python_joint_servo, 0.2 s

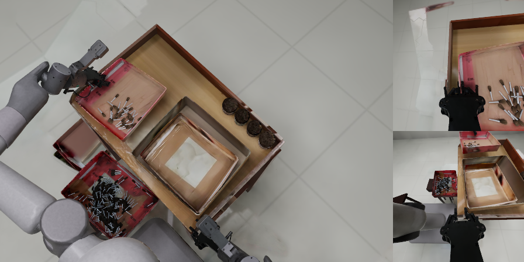R joints 78 61 -102 -128 57 22 24, 247 18 141, -5 78 -63, 100 6 -1, 23. L joints -73 99 93 -83 -77 34 -14, 379 639 109, 56 11 -82, 6 -99 -10, 3. Camera 173 -54 1351, 23 23 -95, 71 -70 0
right.servo_j([1.360, 1.058, -1.782, -2.237, 0.994, 0.376, 0.414])
right.gripper.move(0.023)
left.servo_j([-1.281, 1.726, 1.621, -1.451, -1.338, 0.595, -0.251])
left.gripper.move(0.003)

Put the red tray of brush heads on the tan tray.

right.gripper.move(0.024)
left.servo_j([-1.301, 1.740, 1.582, -1.459, -1.321, 0.644, -0.272])
left.gripper.move(0.000)
